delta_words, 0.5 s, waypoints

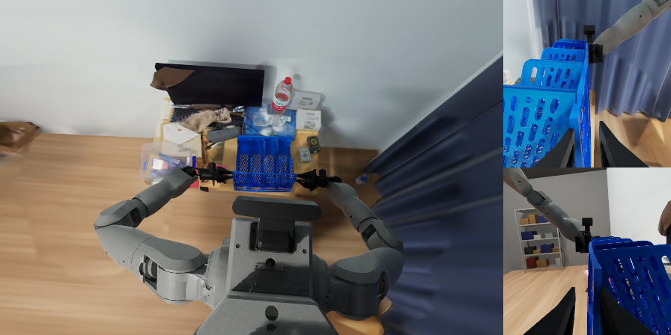R 245 1234 384, -95 -30 5, 3 9 100, 22. L -88 1225 396, 100 4 -1, -1 -8 -100, 21. Camera 1461, 1 94 34, 100 -1 0

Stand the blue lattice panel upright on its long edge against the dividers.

R right 32 up 33 away 2 tipaway 0 open 10 L left 30 up 33 away 3 tipaway 0 open 11
